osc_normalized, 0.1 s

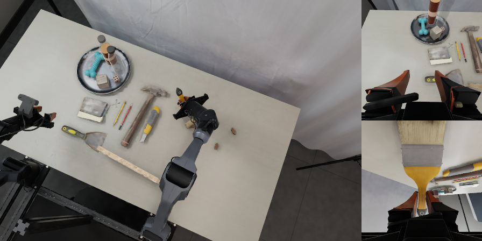R 520 -186 111, 38 62 -68, -85 53 1, 20. L 240 295 163, 60 -1 -80, 0 -100 0, 60. Camera 117 -346 1242, 27 12 -96, 40 -92 0

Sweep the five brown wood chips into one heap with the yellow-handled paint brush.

[-0.047, -0.076, -0.004, -0.001, 0.002, -0.010, 1.00, 0.000, 0.000, 0.000, 0.000, 0.000, 0.000, -0.21]
